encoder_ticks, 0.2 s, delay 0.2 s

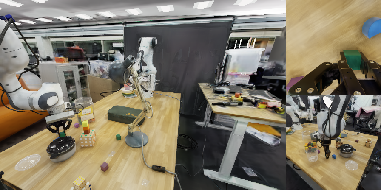R joints 28 41 1 -118 0 160 -43, 492 280 17, -1 0 -100, -94 34 1, 26. Camera 200 -494 515, 82 47 -32, 50 -86 2
2368,2520,2062,701,2052,3868,1559,26

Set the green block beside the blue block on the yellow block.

2359,2432,2065,662,2051,3821,1551,0
